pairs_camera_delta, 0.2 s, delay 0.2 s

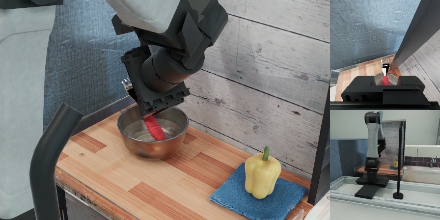R -28 6 835, -37 20 91, 87 -28 41, 16. Camera 487, 0 -86 -51

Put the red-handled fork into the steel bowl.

position x=-5 y=+24 z=+1 rotation rx=-2.0 ry=-1.1 rz=+2.0 grip=-16
